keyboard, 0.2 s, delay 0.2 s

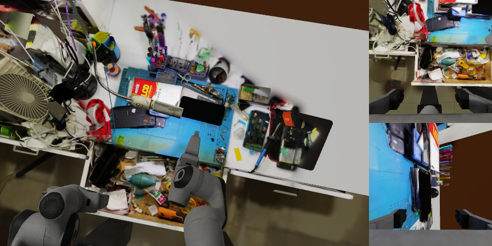R 44 1378 75, 25 42 87, 12 -91 40, 77. L -356 1207 -130, 1 100 0, 99 -1 -16, 78. Camera 1522, 0 99 10, 100 0 0

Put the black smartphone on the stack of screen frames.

-
